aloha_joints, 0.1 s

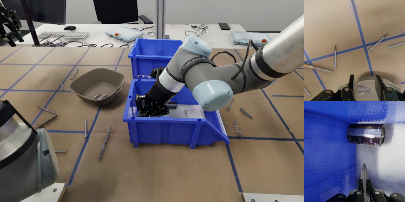R joints 112 -72 130 -159 -62 21, 352 45 49, -3 50 -87, 6 -86 -50, 8. L joints -55 -100 -92 -86 79 -39, 530 522 254, 0 -23 -97, 97 -26 6, 34. Camera -68 -18 508, 74 5 -67, 5 -100 -2
[-0.963, -1.738, -1.601, -1.499, 1.386, -0.688, 0.39, 1.949, -1.262, 2.274, -2.772, -1.079, 0.364, 0.09]

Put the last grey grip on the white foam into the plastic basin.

[-0.963, -1.738, -1.601, -1.499, 1.386, -0.688, 0.38, 1.949, -1.259, 2.278, -2.778, -1.078, 0.365, 0.00]
